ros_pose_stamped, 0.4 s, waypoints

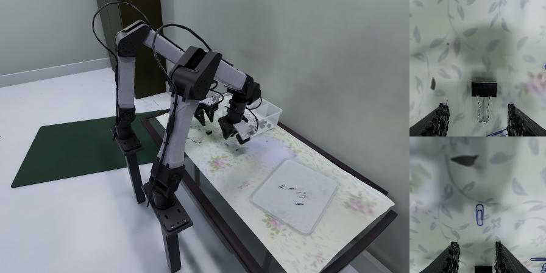R 345 -49 49, -2 24 -97, -99 -10 0, 28. L 324 77 52, 11 -43 -90, -98 -20 -2, 45. Camera -153 -679 631, 42 69 -59, 85 -52 0
right_pose: {position: {x: 0.3446, y: -0.0495, z: 0.0490}, orientation: {x: -0.737, y: 0.664, z: 0.090, w: 0.081}}
right_gripper: {position: 0.0284}
left_pose: {position: {x: 0.3244, y: 0.0770, z: 0.0515}, orientation: {x: 0.753, y: -0.618, z: 0.184, w: 0.136}}
left_gripper: {position: 0.0452}

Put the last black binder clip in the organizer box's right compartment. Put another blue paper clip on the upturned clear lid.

right_pose: {position: {x: 0.3460, y: -0.0462, z: 0.0271}, orientation: {x: -0.738, y: 0.664, z: 0.088, w: 0.089}}
right_gripper: {position: 0.0291}
left_pose: {position: {x: 0.3242, y: 0.0625, z: 0.0149}, orientation: {x: 0.743, y: -0.632, z: 0.166, w: 0.146}}
left_gripper: {position: 0.0455}
